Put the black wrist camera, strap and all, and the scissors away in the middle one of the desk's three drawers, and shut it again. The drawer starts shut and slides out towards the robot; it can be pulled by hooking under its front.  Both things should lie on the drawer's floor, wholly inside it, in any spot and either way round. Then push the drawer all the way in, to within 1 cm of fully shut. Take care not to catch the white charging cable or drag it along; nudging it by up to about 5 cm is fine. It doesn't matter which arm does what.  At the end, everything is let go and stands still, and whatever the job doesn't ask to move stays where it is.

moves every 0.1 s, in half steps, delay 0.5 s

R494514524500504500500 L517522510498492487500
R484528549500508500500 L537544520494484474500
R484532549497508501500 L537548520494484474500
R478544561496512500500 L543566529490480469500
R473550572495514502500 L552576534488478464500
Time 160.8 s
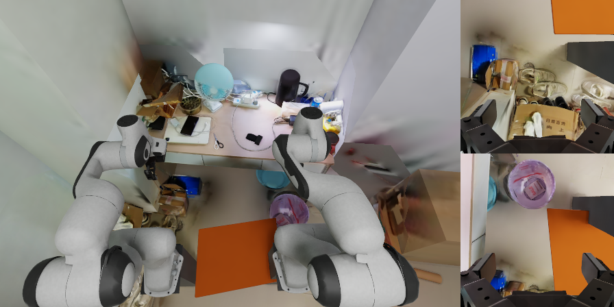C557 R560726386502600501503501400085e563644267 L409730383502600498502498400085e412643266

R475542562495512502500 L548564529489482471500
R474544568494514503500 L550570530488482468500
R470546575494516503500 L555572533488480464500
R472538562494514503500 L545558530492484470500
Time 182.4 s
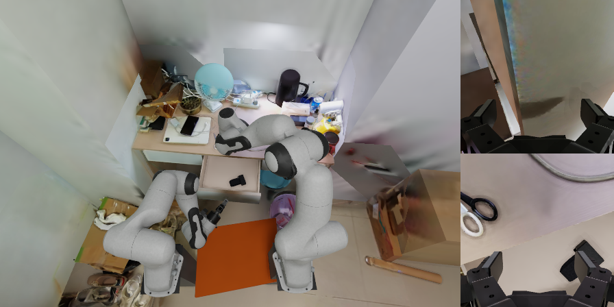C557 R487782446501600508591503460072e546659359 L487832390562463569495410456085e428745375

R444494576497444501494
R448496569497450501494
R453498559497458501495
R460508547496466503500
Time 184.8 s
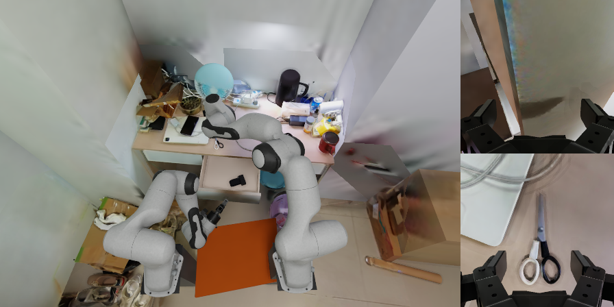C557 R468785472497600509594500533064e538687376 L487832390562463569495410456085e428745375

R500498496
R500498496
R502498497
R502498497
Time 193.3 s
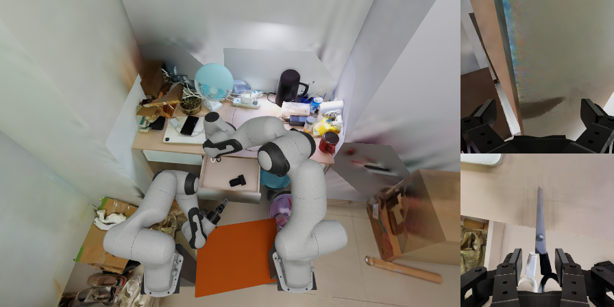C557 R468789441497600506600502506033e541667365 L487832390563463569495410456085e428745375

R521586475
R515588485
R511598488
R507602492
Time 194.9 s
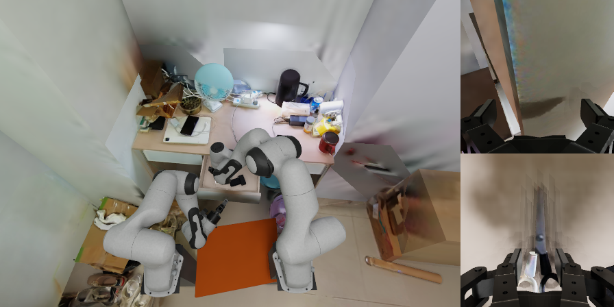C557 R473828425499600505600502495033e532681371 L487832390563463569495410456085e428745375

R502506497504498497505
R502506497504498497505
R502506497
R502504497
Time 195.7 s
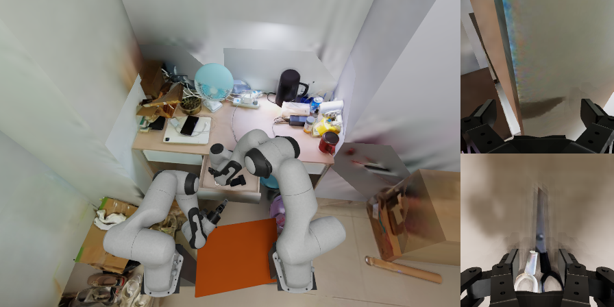C557 R473830426499600506600501495039e531683371 L487832390563463569495410456085e428745375

hold
hold
hold
R503472499
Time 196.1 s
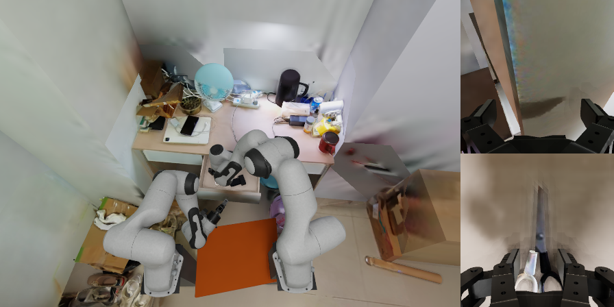C557 R473831426500600507600501495038e531683371 L487832390563463569495410456085e428745375

R503444499
R504398497
R504358493
R511330485
R516320479494500499500
R526322471492500498500
R533328466492498498500
R555344455491496500522
R574356445491494500522
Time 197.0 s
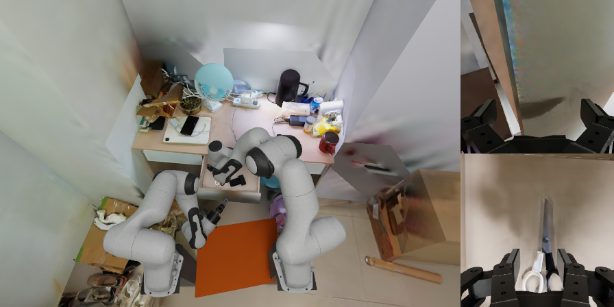C557 R471820428499600509600502495038e533677368 L487832390563463569495410456085e428745375

R599370434491494500540
R614380426492494498533
R592418434494496499523
R562452446495496497512
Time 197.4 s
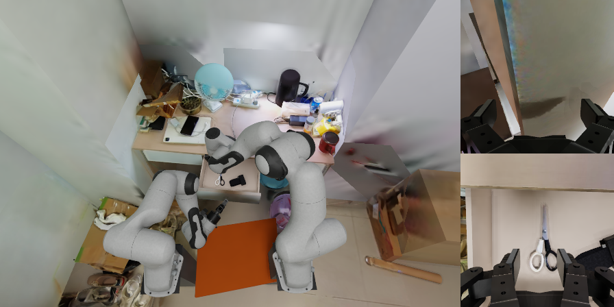C557 R471794429499600510600501493039e540662359 L487832390563463569495410456085e428745375

R533480457495496497500
R513498464493494501500
R507502472492494502500
R506500476492496502500
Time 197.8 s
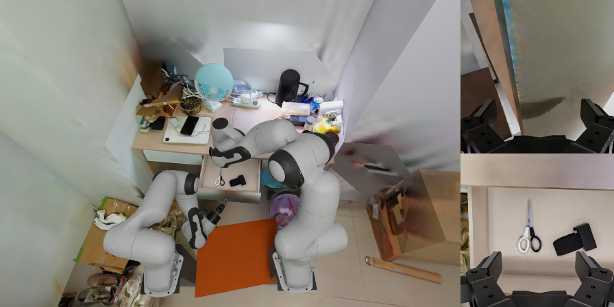C557 R482776425499600508600502493079e547650347 L487832390563463569495410456085e428745375

R507496483495496502500
R509494489
R507492492
R505492496
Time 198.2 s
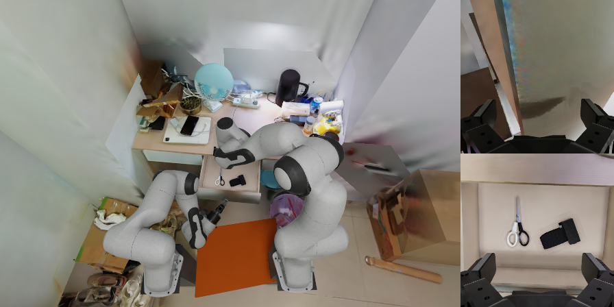C557 R487771421500600509600501493085e550645340 L487832390563463569495410456085e428745375

R502494497
hold
hold
hold
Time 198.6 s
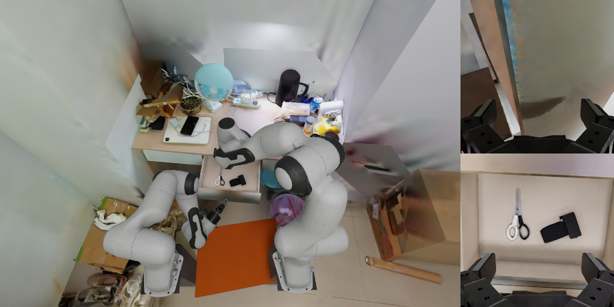C557 R487772419499600506600502495085e550645340 L487832390563463569495410456085e428745375

R499504502
R499504502
R498502503
R498502503
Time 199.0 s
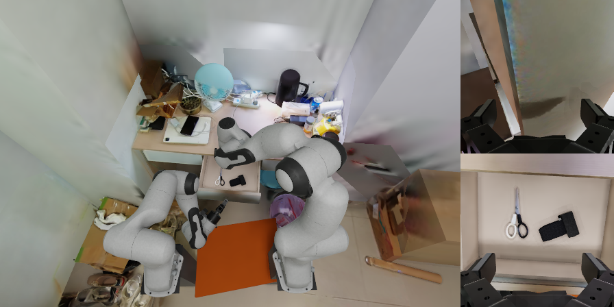C557 R488771419499600506600501495085e550644339 L487832390563463569495410456085e428745375

R498502503
R498502503
R498502503
R498502503
R498502503
R498502503
R498502503
R498502503 L502500513
R498502503 L502502524
R498502503 L505502537
R498502503 L504504546
R496502503 L504502562
R496502503 L504502578
R496502503 L506502600
R496502503 L508502617494498499500e497474510
R496502503 L507502614492496498500e500474509
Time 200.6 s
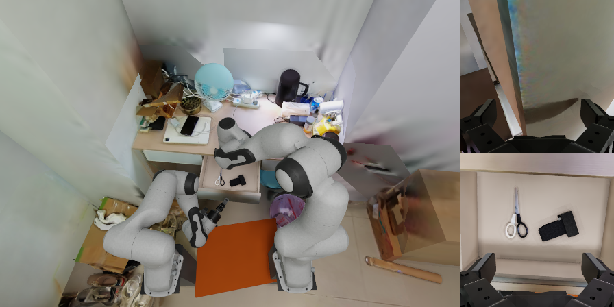C557 R488771419499600506600501495085e550644338 L487832392563462568495411454085e428745375

L508502617492496498500
L507502614492494498500
L508502605492494498500
L507502607490494497500
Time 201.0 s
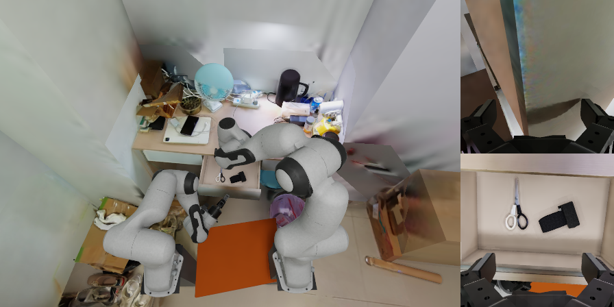C557 R488771419499600506600501495085e550644339 L488833400564460566495412452085e427744376

L508502612490494497500
L507502607490494497500
L507502611490494497500
L506500616490494497500
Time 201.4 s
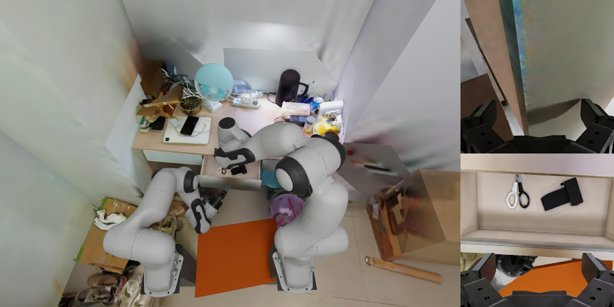C557 R488771419499600506600501495085e550644339 L490832414564460565495413452085e427742376

L504500603490494494500
L504500599490494494500
L505500594490492494500
L501502585492492493500
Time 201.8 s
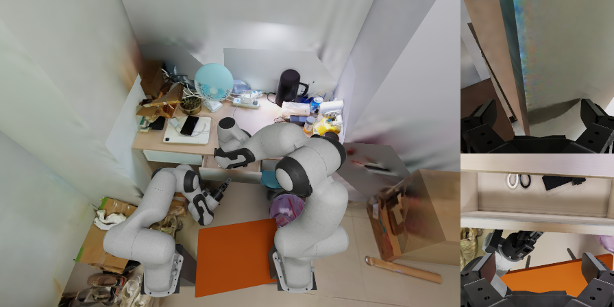C557 R488771419499600506600501495085e550644339 L492833426565460565495413451085e427742377

L500502578492492493500
L498504570493492492500
L497506563493492492500
L496506560493492492500
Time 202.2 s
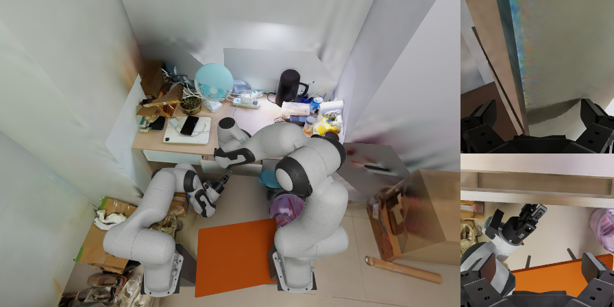C557 R487771419499600506600501495085e550644339 L493833439566462565496412452085e427742377

L495506559491492491500
L494504547491494491500
L494504540491494491500
L490512510491492492500
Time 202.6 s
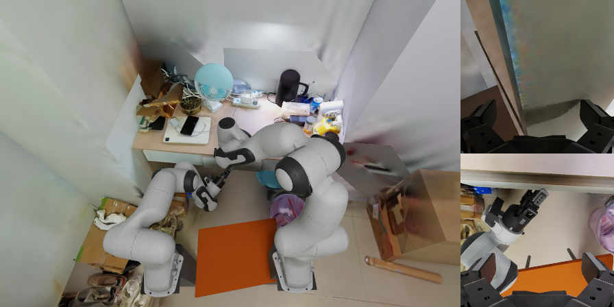C557 R487771419499600506600501495085e550644339 L494832448566463565497412453085e428743376

L483520481490492494500
L479522452490492494500
L476516432492492493500
L477506426494492494500
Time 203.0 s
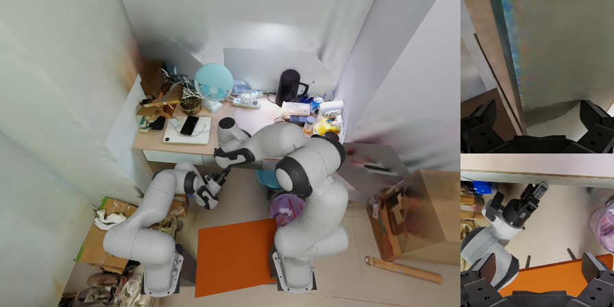C557 R488771419499600506600501495085e550644339 L495832451566461565496412452085e428744376

L481500448496492495500
L482496458496494495500
L484490468497494496500
L484488468497494496500
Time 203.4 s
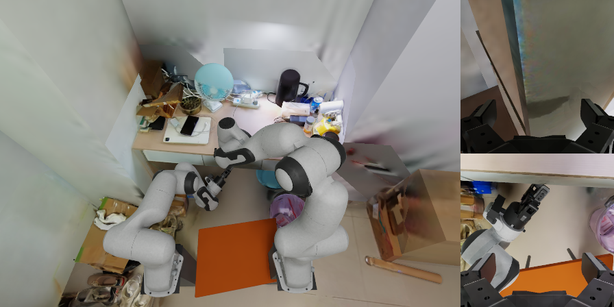C557 R487771419499600506600501495085e550644339 L495834447565462565495412453085e428745375

L485488469497494498500
L486488472
L488486477
L488484480
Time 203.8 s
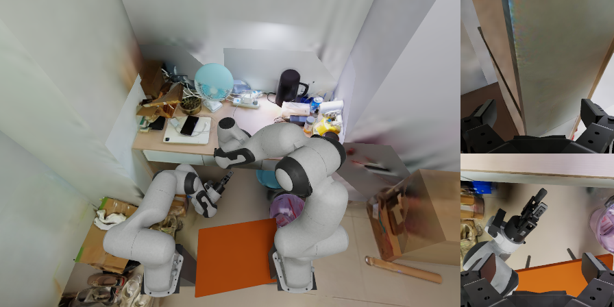C557 R487771419499600506600501495085e550644339 L493836438564462567495411454085e428745375

L489482482
L489482482
L490482485
L491482491
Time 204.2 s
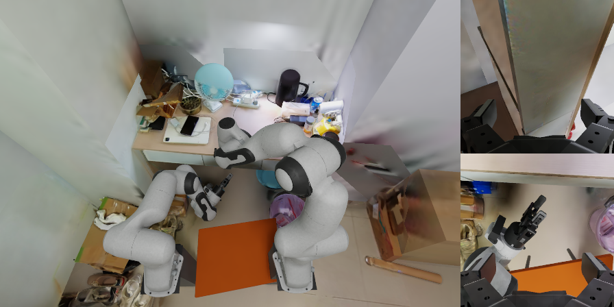C557 R488771419499600506600501495085e550644339 L493836433563462567495411454085e428745375

L491482495
L494480499
L493480501
L494480499
